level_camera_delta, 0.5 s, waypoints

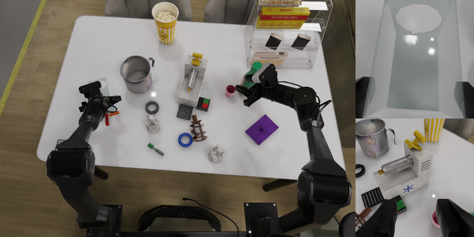R 240 736 436, -61 53 58, 69 0 73, 38. L -303 906 448, -19 80 57, 95 0 32, 80. Camera 978, 1 92 38, 100 -1 0

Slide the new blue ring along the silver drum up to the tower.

R500500500500500500501 L500498499499500500510
